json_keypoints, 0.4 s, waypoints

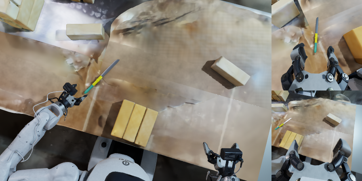R 354 -352 476, 80 21 -57, 25 -97 -1, 120. L 391 364 189, 71 -32 -63, -41 -91 0, 71. Camera 412 31 1331, 6 2 -100, 28 -96 0
{"right": {"points": [258.9, -376.9, 543.9, 336.8, -283.7, 476.4, 371.8, -419.4, 474.9]}, "left": {"points": [306.1, 402.1, 264.7, 372.5, 322.7, 188.9, 409.6, 405.4, 188.9]}}

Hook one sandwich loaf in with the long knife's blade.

{"left": {"points": [314.3, 407.3, 216.6, 380.1, 330.9, 140.0, 415.4, 403.8, 140.4]}}
